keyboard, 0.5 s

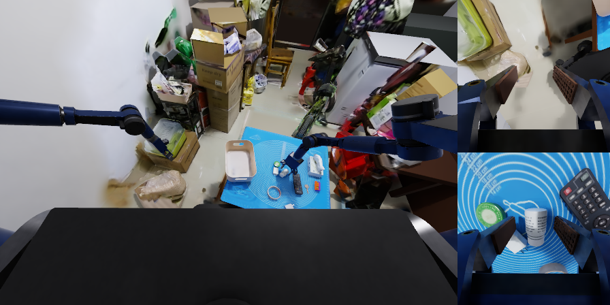R 400 909 440, 0 100 1, 62 1 -79, 58. L -336 703 427, 9 100 3, 79 -5 -61, 54. Base. Camera 947, 1 84 54, 100 -1 0

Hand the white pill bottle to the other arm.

R> a1 f18 s1 x4 L> z2
